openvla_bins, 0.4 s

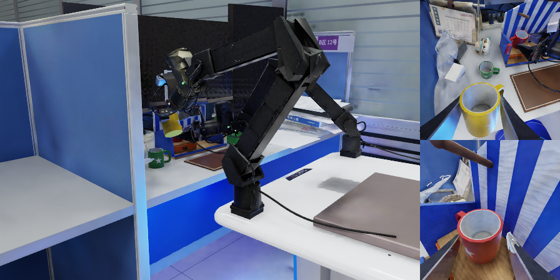R -114 -24 1300, -98 15 8, 4 -26 97, 65. L -113 -59 999, -40 46 79, 85 -13 51, 52. Camera 365, 0 -97 -25

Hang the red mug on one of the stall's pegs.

123 129 128 128 128 128 191 128 128 128 128 128 128 113
